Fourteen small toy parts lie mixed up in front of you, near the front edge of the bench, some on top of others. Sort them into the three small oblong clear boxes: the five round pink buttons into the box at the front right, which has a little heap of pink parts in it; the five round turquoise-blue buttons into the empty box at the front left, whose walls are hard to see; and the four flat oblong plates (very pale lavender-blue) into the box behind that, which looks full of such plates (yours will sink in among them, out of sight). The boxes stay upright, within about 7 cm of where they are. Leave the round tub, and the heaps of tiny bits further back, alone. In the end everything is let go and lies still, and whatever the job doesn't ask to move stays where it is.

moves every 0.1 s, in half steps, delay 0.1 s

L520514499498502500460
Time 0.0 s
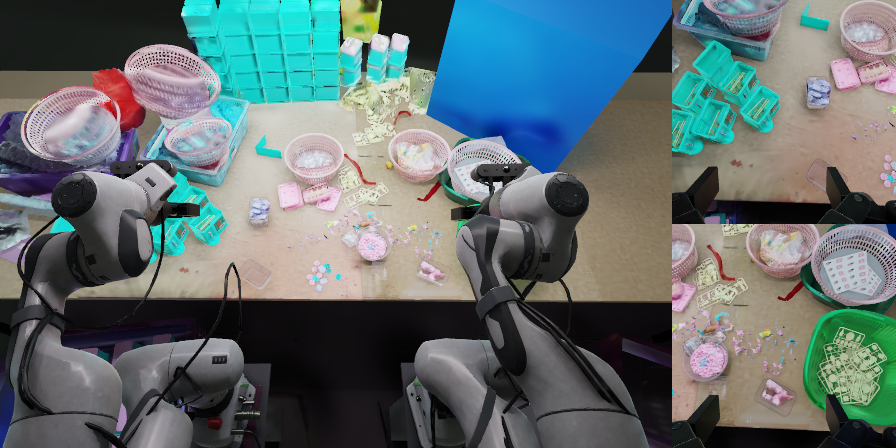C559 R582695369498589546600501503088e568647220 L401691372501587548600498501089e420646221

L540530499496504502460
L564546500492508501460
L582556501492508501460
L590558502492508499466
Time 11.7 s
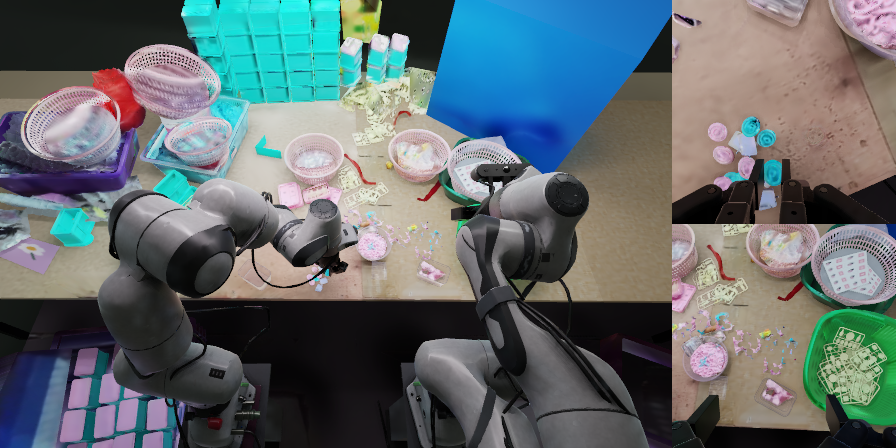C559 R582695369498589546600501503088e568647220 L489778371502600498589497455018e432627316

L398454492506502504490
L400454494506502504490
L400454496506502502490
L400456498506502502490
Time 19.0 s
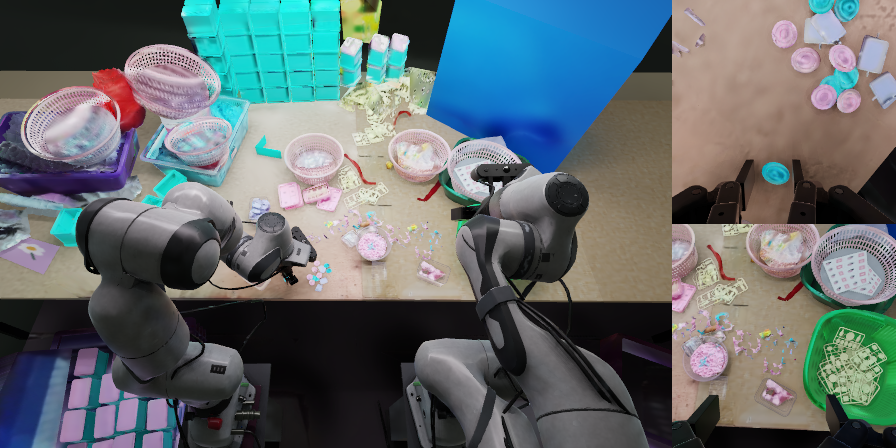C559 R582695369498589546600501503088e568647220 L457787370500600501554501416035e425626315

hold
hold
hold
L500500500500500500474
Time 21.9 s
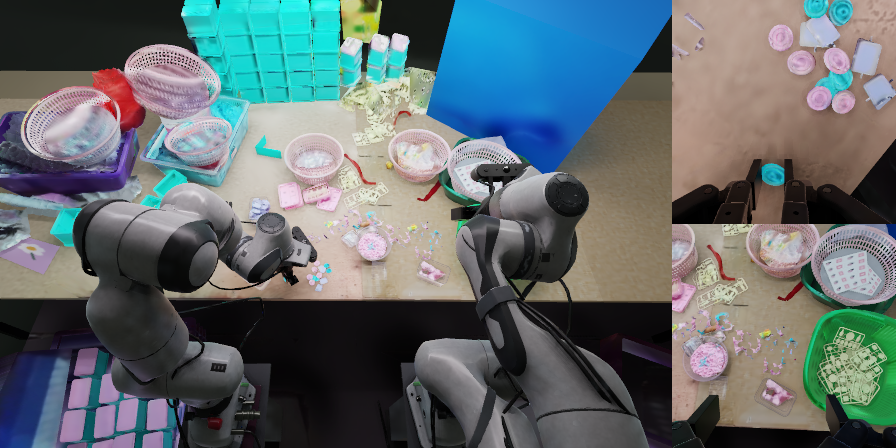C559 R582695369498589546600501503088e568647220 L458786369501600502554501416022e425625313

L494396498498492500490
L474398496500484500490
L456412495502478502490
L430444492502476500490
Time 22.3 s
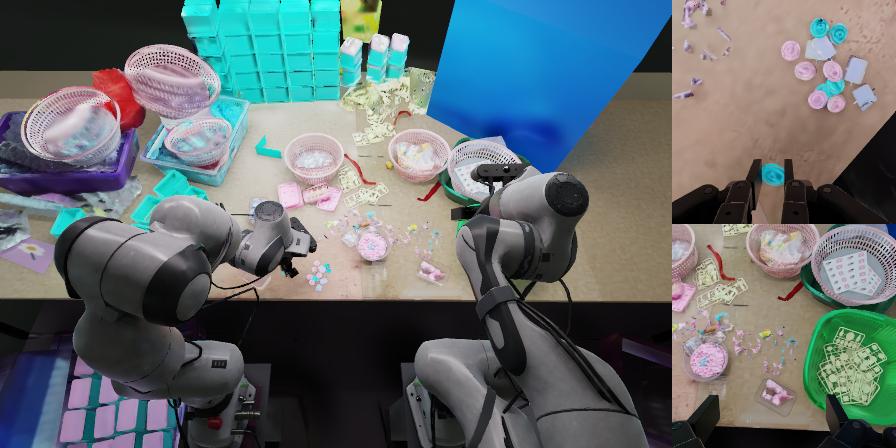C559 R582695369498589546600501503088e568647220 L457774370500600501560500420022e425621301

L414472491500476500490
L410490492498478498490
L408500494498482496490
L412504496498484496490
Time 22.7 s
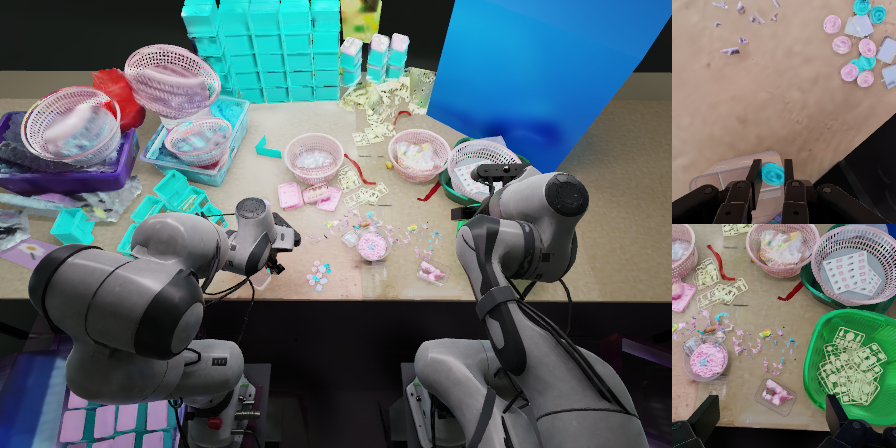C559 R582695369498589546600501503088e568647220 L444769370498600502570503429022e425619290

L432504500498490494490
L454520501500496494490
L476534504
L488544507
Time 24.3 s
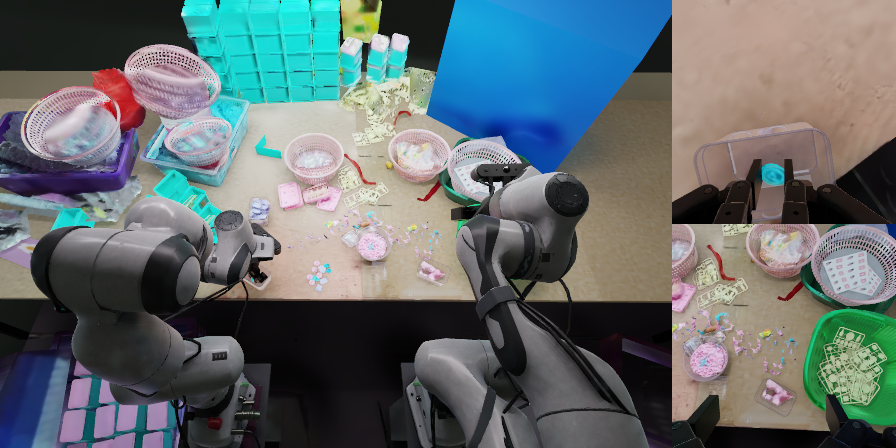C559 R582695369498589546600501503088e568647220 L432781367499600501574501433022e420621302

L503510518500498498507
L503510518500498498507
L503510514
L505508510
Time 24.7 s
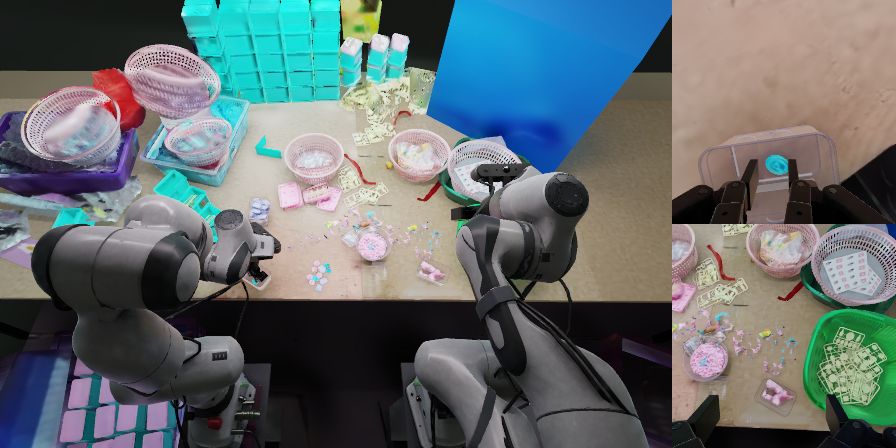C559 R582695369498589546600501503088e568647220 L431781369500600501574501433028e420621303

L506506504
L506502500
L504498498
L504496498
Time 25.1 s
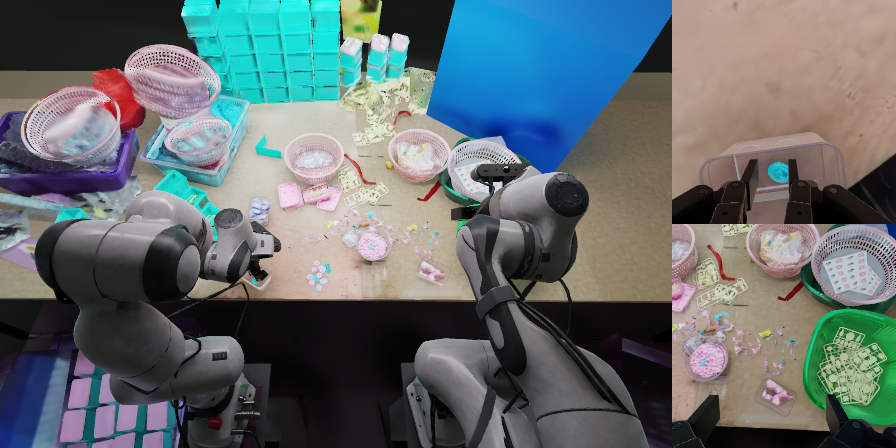C559 R582695369498589546600501503088e568647220 L432782370500600501575500434028e419622306

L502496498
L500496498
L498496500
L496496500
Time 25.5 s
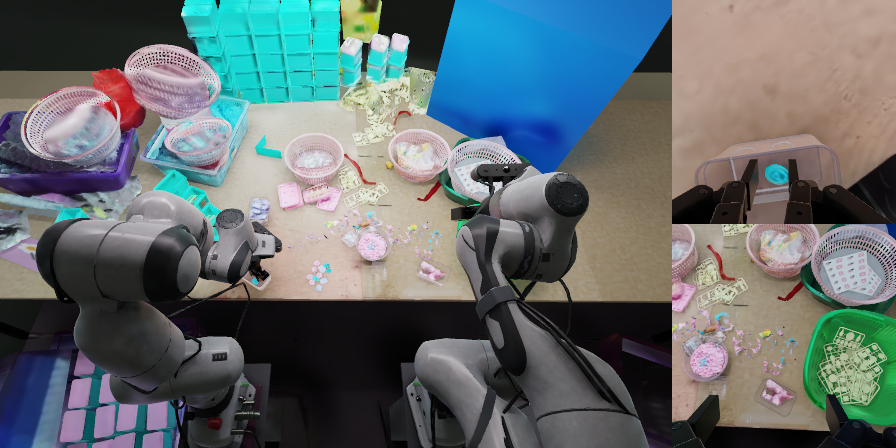C559 R582695369498589546600501503088e568647220 L432782370500600501575500433028e419622306

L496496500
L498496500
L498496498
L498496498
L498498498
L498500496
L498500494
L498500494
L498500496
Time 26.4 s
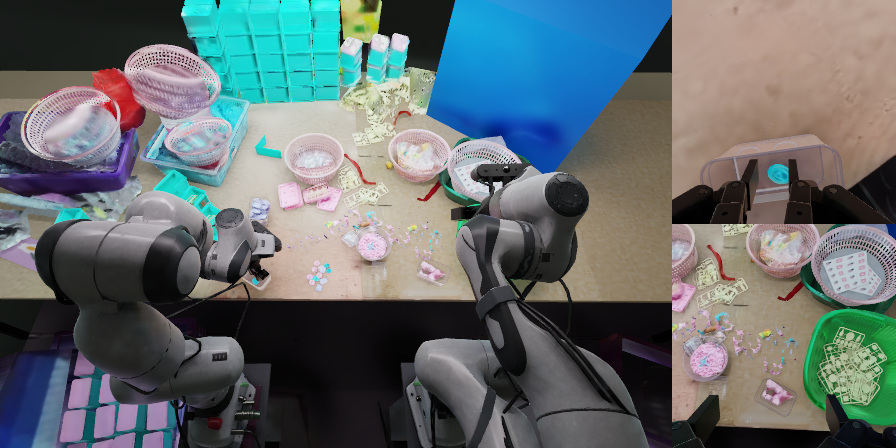C559 R582695369498589546600501503088e568647220 L432782370500600501575501434028e419622306

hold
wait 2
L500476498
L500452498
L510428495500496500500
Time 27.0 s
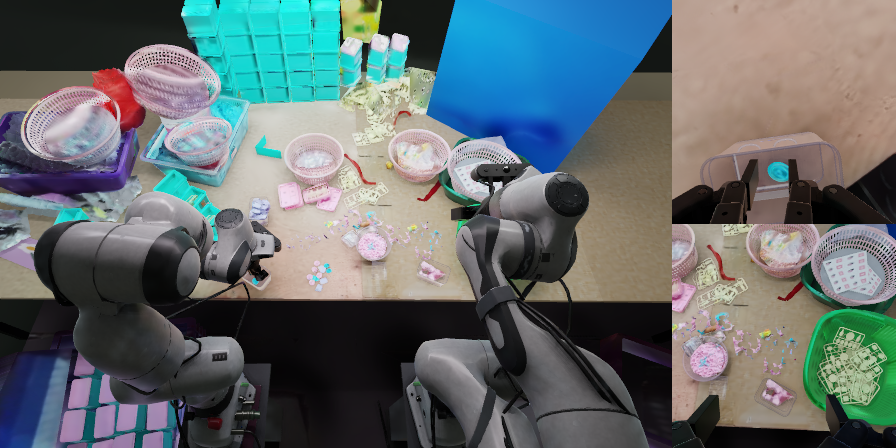C559 R582695369498589546600501503088e568647220 L432782370500600501575501434028e420622305

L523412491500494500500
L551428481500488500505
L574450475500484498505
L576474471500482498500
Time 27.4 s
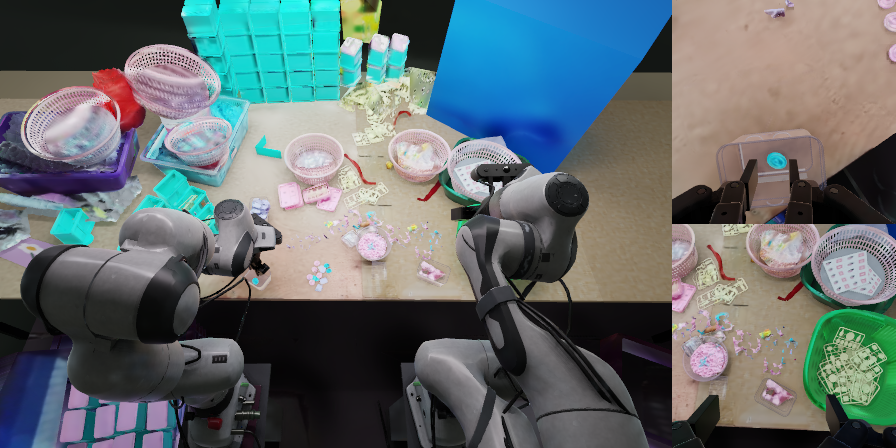C559 R582695369498589546600501503088e568647220 L435771370500600502578501437032e423619292

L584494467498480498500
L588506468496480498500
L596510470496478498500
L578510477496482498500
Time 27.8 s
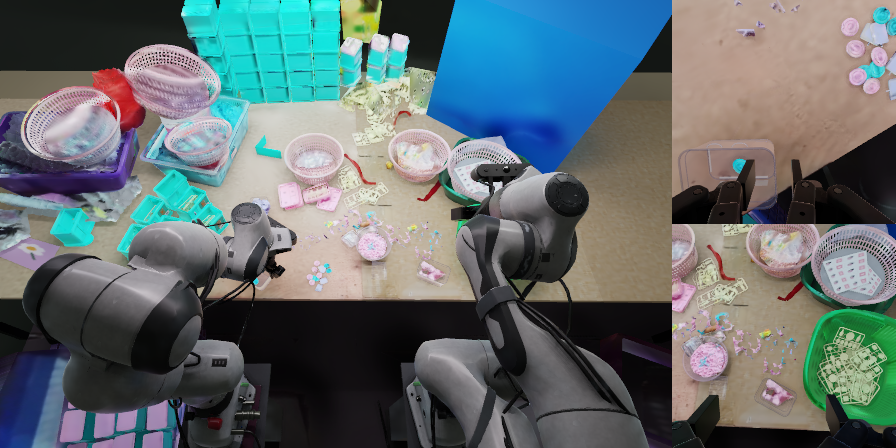C559 R582695369498589546600501503088e568647220 L445769366499600503582502443034e425619286

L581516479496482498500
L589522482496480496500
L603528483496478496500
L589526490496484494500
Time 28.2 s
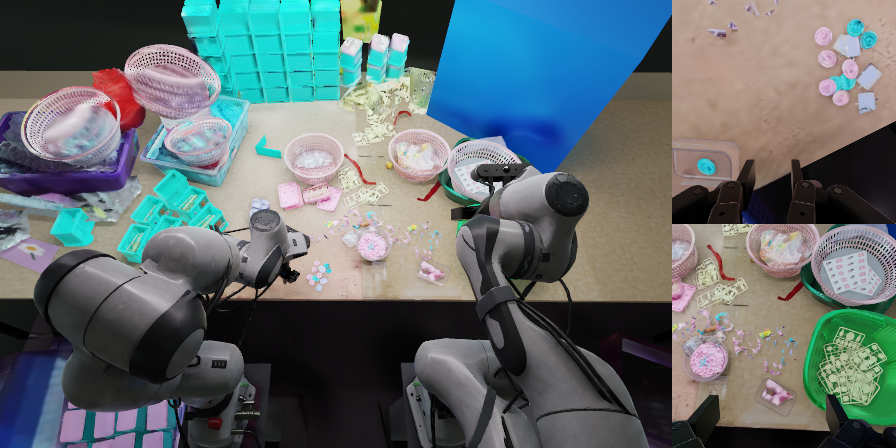C559 R582695369498589546600501503088e568647220 L456770361498600503587503451034e427619286

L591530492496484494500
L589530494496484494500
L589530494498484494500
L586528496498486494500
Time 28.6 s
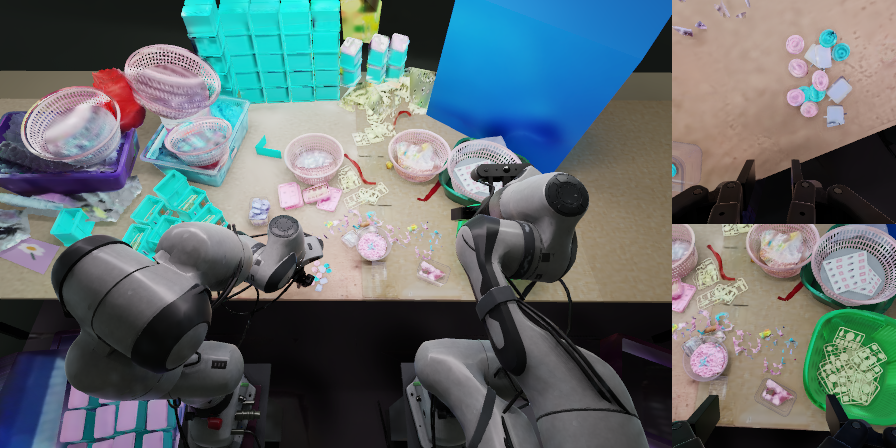C559 R582695369498589546600501503088e568647220 L466773359498600502591503458034e429620291

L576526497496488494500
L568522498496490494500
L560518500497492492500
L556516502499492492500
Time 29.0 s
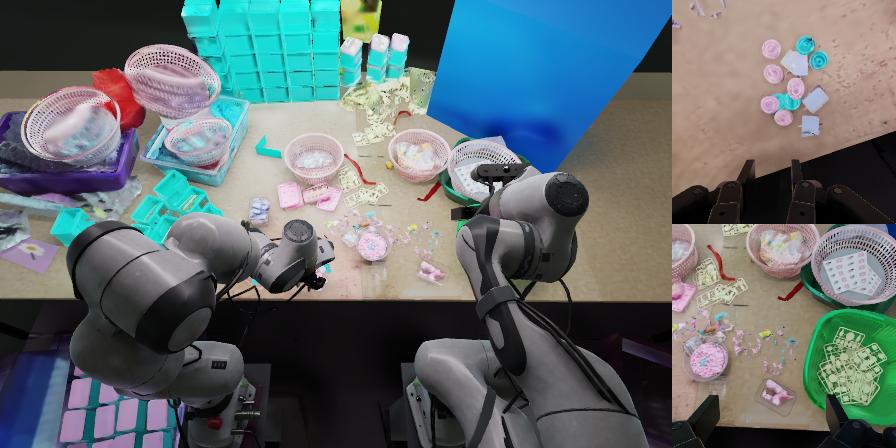C559 R582695369498589546600501503088e568647220 L473775357497600502593503463034e429621296

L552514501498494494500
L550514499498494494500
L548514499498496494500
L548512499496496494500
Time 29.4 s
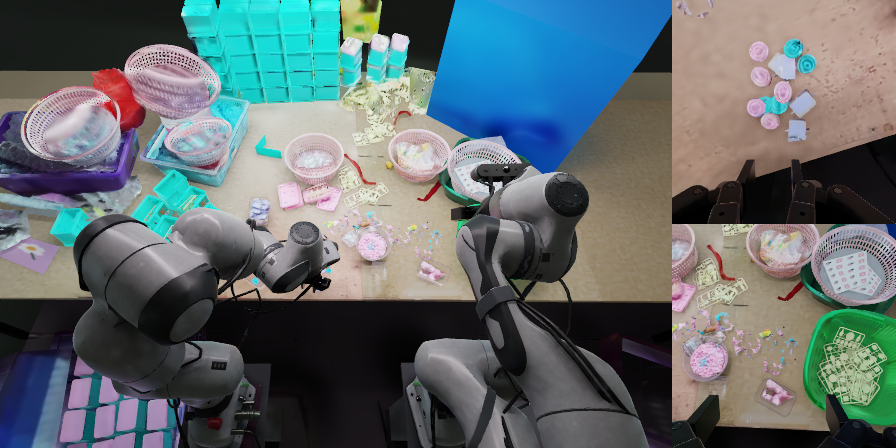C559 R582695369498589546600501503088e568647220 L476777356497600502594503465034e430621300

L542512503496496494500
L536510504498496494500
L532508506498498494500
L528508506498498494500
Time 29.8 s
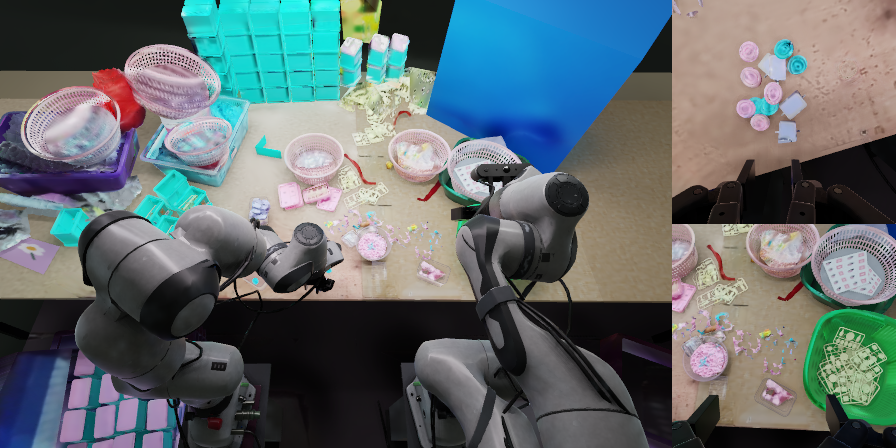C559 R582695369498589546600501503088e568647220 L479777356498600502594503466034e430622301

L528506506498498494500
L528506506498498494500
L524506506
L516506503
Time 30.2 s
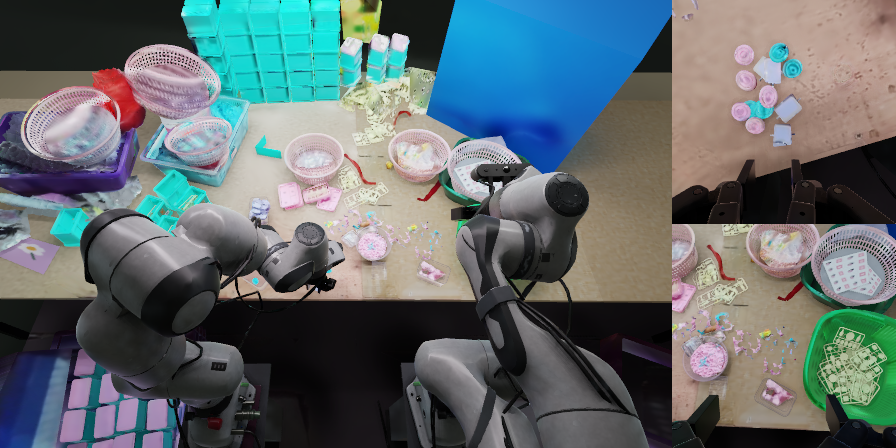C559 R582695369498589546600501503088e568647220 L481777356499600502594502467034e430622303

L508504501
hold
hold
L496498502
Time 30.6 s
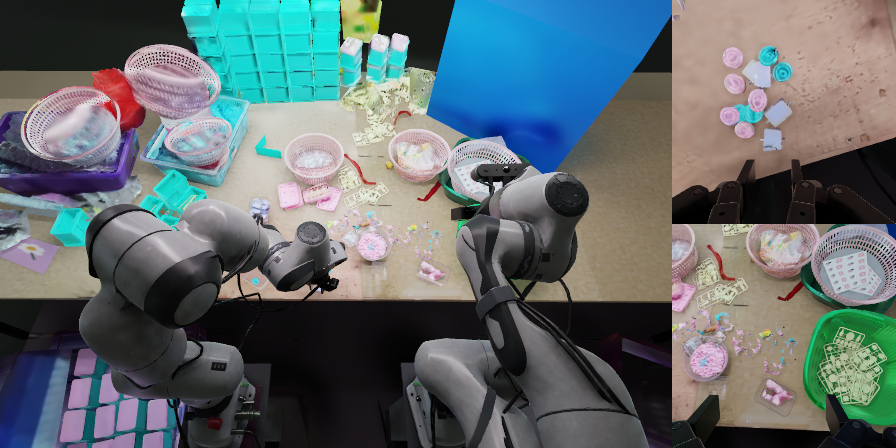C559 R582695369498589546600501503088e568647220 L483778356500600501594500467034e430623305

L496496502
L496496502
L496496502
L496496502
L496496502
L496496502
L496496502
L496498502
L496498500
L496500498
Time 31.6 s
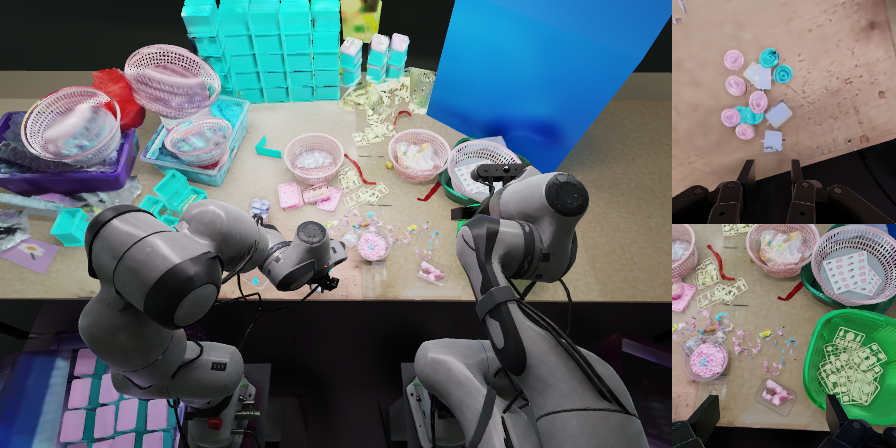C559 R582695369498589546600501503088e568647220 L483778357500600501594500467034e430623305

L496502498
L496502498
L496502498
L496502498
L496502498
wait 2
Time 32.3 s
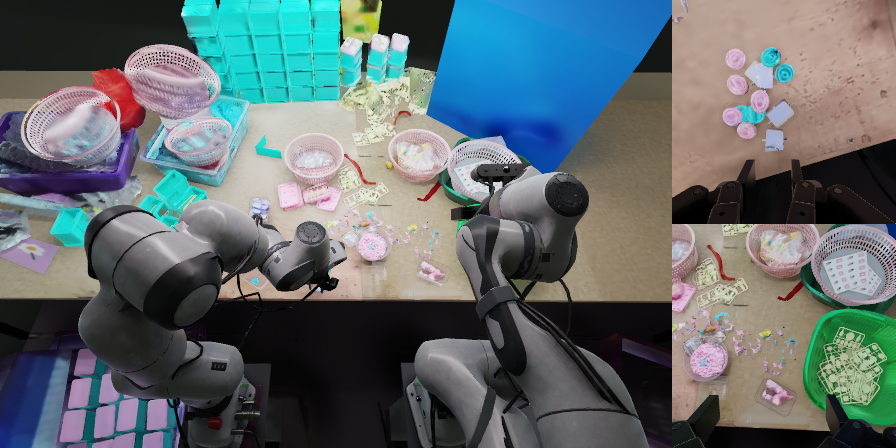C559 R582695369498589546600501503088e568647220 L482778357500600501595500467034e430623305

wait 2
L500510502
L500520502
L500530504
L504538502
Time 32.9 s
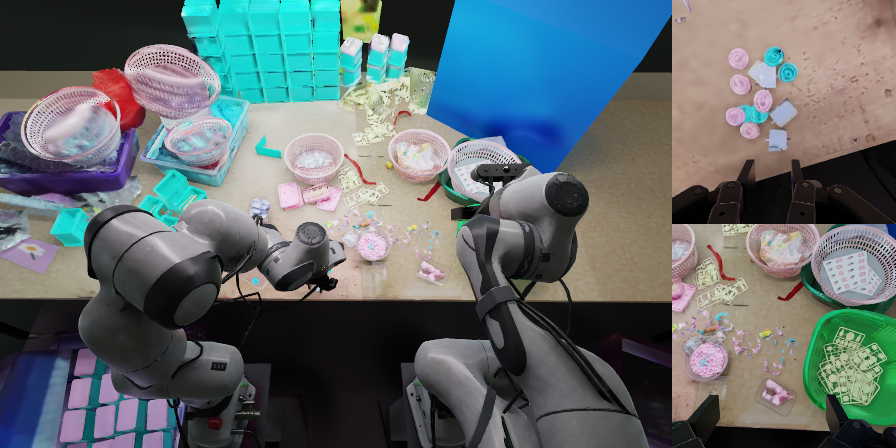C559 R582695369498589546600501503088e568647220 L481779357499600502594502467034e430623305

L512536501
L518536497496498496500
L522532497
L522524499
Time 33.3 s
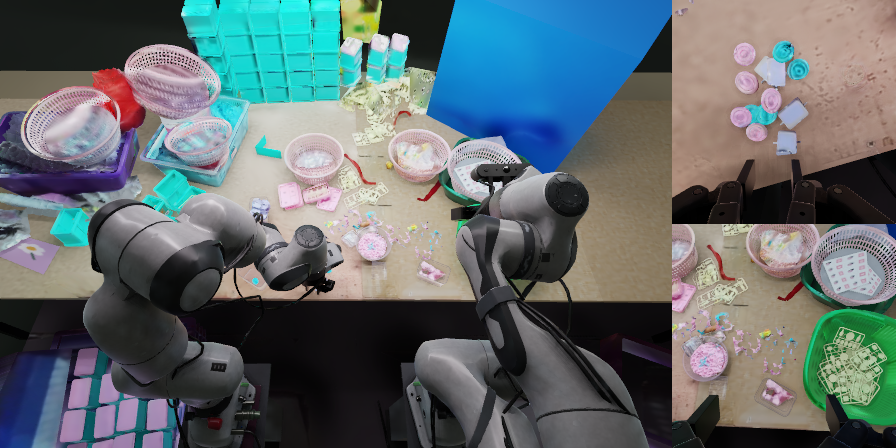C559 R582695369498589546600501503088e568647220 L479782357498600502594502467034e430624310

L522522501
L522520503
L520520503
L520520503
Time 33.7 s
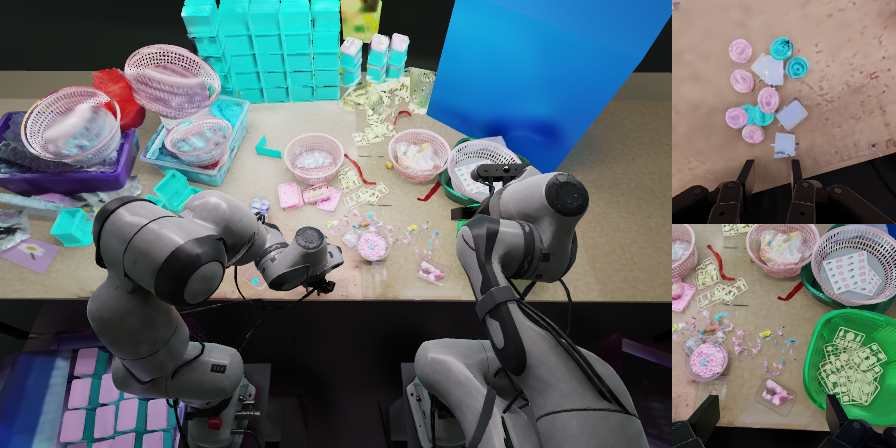C559 R582695369498589546600501503088e568647220 L479784357498600502594502467034e430625312

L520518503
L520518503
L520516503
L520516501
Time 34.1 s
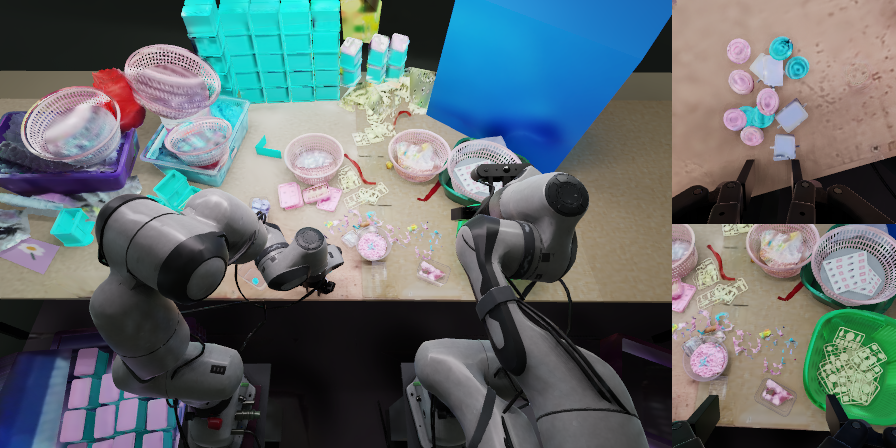C559 R582695369498589546600501503088e568647220 L479785357499600502594502467034e430626314

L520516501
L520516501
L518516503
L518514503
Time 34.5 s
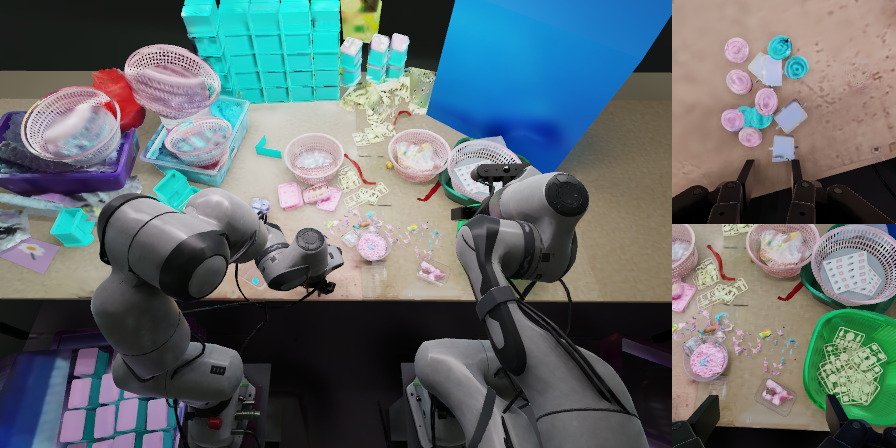C559 R582695369498589546600501503088e568647220 L480786357499600502594502467034e430626315

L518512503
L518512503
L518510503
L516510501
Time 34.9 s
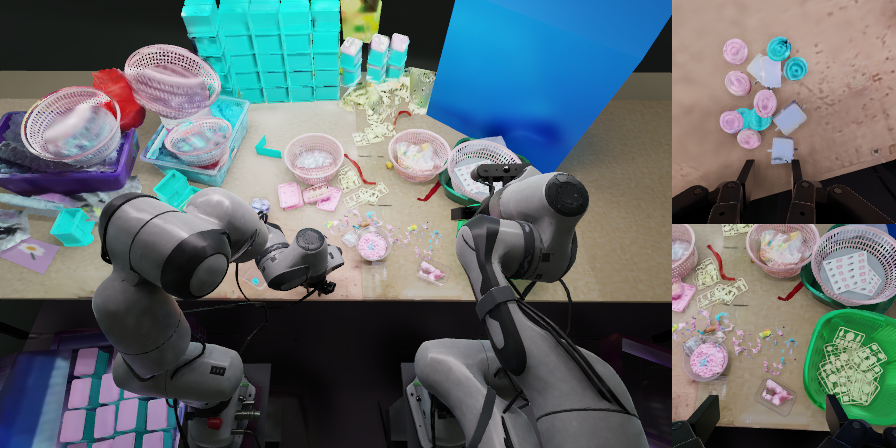C559 R582695369498589546600501503088e568647220 L480786357499600502594502467034e430627315

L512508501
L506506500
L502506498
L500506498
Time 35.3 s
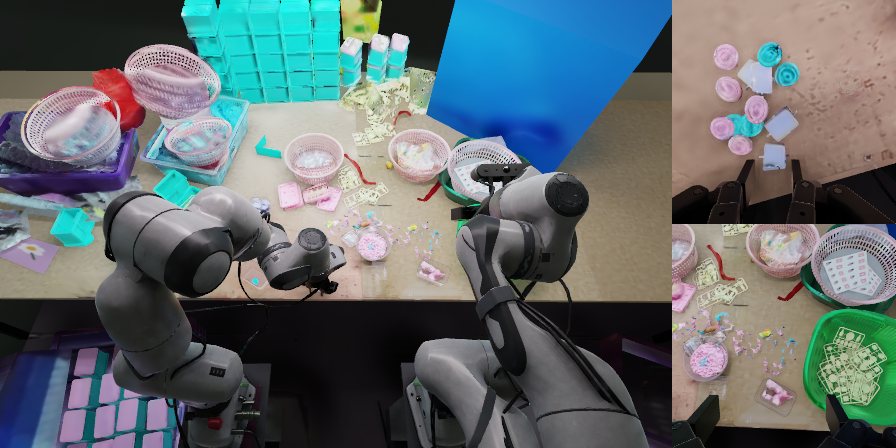C559 R582695369498589546600501503088e568647220 L482787358500600502594501467034e431627317

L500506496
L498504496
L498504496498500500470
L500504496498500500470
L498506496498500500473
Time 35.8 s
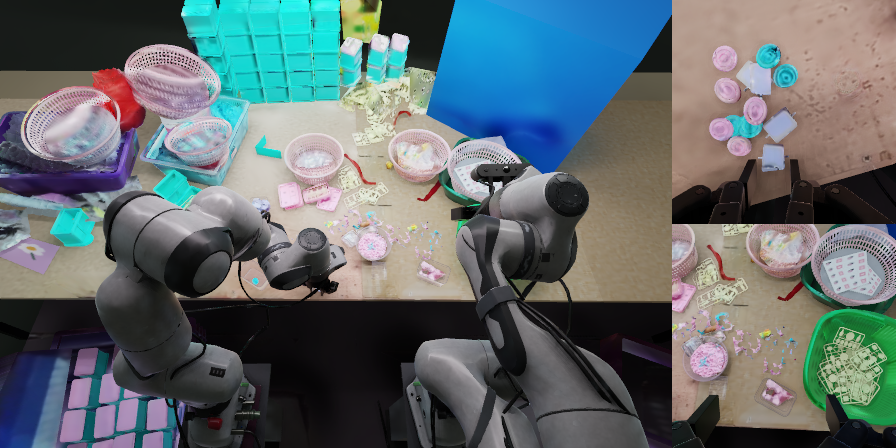C559 R582695369498589546600501503088e568647220 L483787358500600502594500467026e431627317

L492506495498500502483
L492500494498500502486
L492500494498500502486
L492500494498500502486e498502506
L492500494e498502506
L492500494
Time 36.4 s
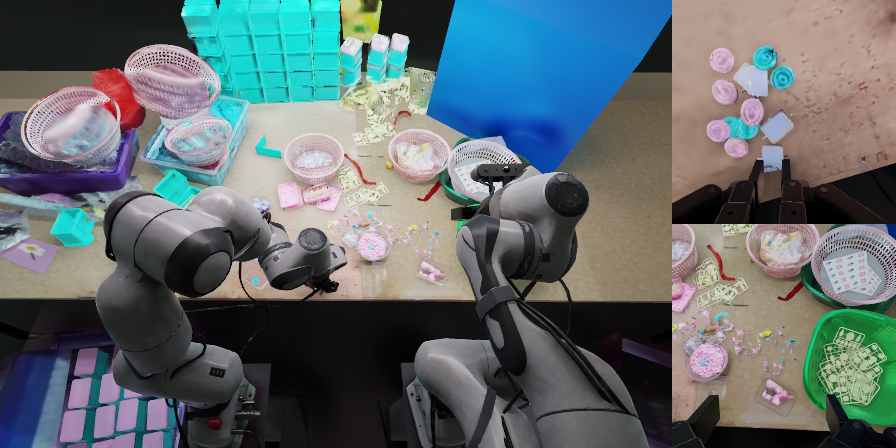C559 R582695369498589546600501503088e568647220 L483787358501600502594500467018e431627317

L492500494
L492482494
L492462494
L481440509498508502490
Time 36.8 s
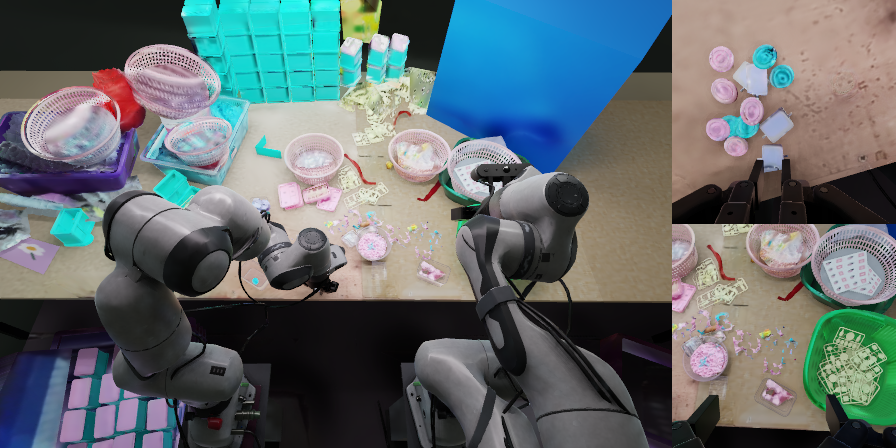C559 R582695369498589546600501503088e568647220 L483787358501600502594500467018e431627317

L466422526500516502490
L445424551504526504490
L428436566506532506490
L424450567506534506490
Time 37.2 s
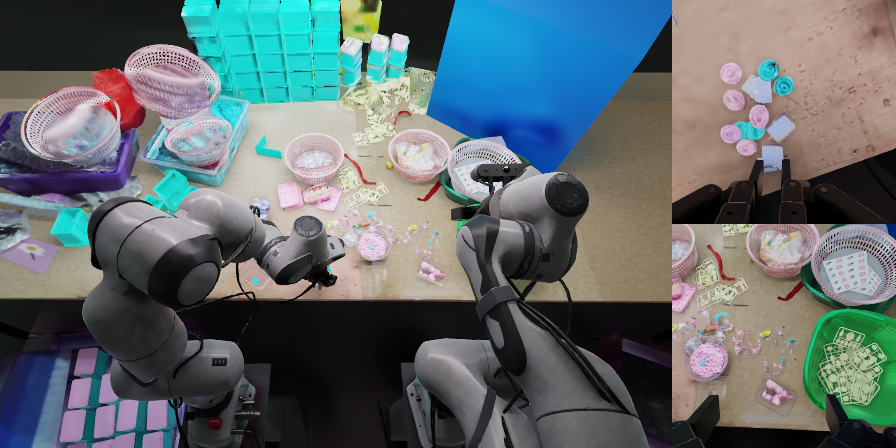C559 R582695369498589546600501503088e568647220 L481780362503600499592497461018e428624311

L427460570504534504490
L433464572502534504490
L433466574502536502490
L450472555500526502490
